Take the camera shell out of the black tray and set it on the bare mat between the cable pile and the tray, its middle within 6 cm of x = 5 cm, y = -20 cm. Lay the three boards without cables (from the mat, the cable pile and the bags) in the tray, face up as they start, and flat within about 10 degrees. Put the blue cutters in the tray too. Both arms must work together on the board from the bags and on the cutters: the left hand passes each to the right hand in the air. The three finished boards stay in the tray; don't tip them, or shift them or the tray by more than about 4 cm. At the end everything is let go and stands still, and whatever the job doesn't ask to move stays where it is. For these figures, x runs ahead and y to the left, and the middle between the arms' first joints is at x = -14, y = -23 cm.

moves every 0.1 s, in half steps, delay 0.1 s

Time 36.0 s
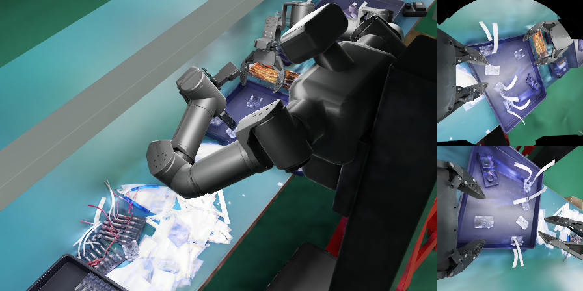C545 R533805615482587454407500537108e623736608 L509797569541586530557501418055e477751469

R516478485502496498500 L466498438504474496500
R520482484502496498500 L466498438504474496500
R522488482502494500500 L464500438502474496500
R524494482 L464498440502474496500
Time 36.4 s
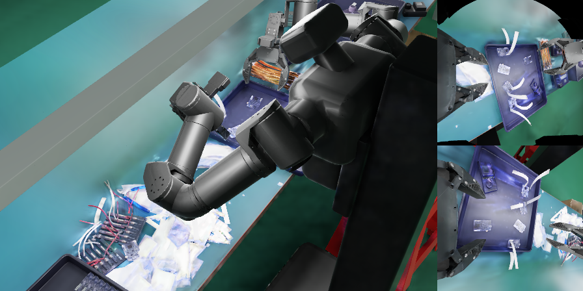C545 R536801612484587454406500534108e627733608 L501796557536585539571502430055e477754454

R524498478502496500500 L464500438504474498500
R524500478504494498500 L464500438504474498500
R524502478504494498500 L464500436502472496500
R524504480 L464500436502472496500
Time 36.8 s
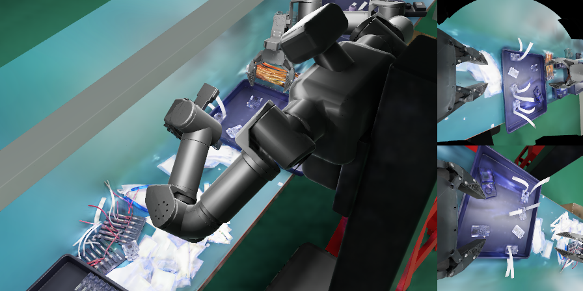C545 R540801608485588455405500531108e631729608 L493796545529583547583502444056e481755438

R526504480502496498500 L464500436502474498500
R524502478502494498500 L462502436502474498500
R522502478502494500500 L462502436502474496500
R524504478502494500500 L462504434502474496500
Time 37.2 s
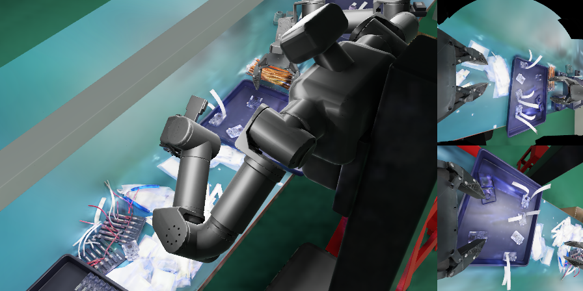C545 R545802605487589457404500528108e635726607 L486796533521582554592502460056e489756424

R526504479502494498500 L462504436500474498500
R524504478 L464504436500474498500
R524504478502496498500 L462504434500474498500
R526504477502494498500 L464506434500476498500
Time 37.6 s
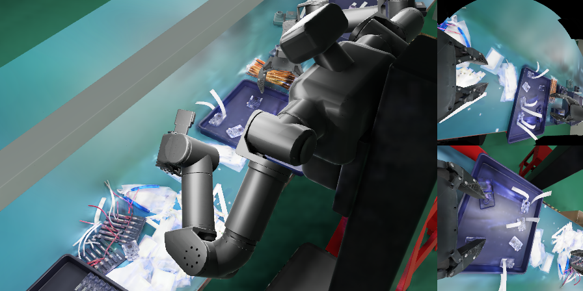C545 R549802602489590458403500525108e638722607 L478796521512581557597501477056e499756413

R526504477504494500500 L464508436500476498500
R526506479504494498500 L464508436500476498500
R528506479502494498500 L464508434498478498500
R524504476502494498500 L464508434498478498500
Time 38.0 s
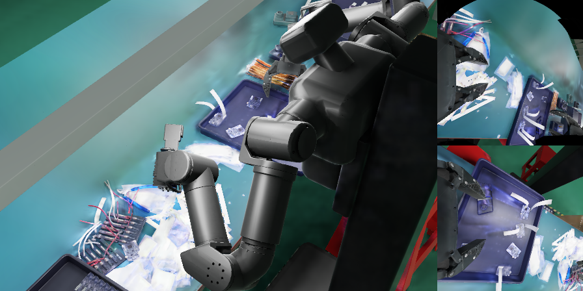C545 R554803598491591460402499521108e641717607 L470797508504581559600500493056e510756406

R526504477 L464508434498478500500
R524504476502496498500 L464512434498478498500
R528506479502494498500 L464512434496478498500
R526504479502494498500 L463512432496478498500
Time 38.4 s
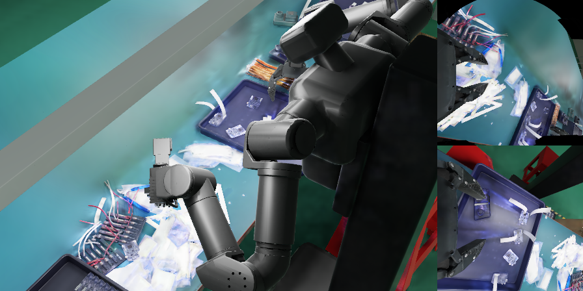C545 R558804594492592461402500518108e643712606 L463799496496582558600500507056e519755402

R526504479502494498500 L465512432496480500500
R526506479 L465514432496480500500
R528508479502496498500 L466514434496480498500
R528508479502494498500 L465514432496482498500
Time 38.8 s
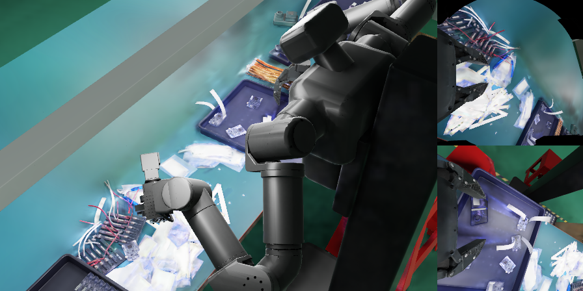C545 R563805591494592462401500515108e645707606 L456801484489583555598499521056e525755400

R526510480 L465514432496482500500
R528512485502496500500 L467516432494482499500
R527514489 L470516439494484497500
R523512490 L473512447496486498500
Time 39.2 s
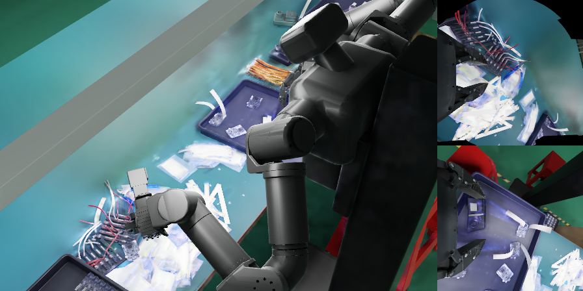C545 R568807589495593464401499512108e646703606 L449803471484585551595499532056e529754399

R517510494500498498500 L478510458498488500500
R511506495 L488506475498492500500
R507506495 L492506479498494498500
R506506497 L490506477498494498500
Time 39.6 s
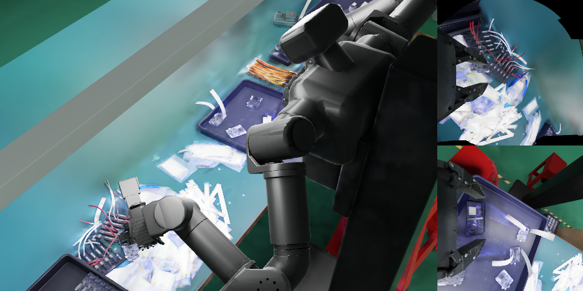C545 R571809588496593464401500511108e646702605 L445805464481586548593499538056e530754399

R508506497 L488504477498494500500
R506504497 L492504481
R506504497 L493504485498496500500
R504504498 L496504483
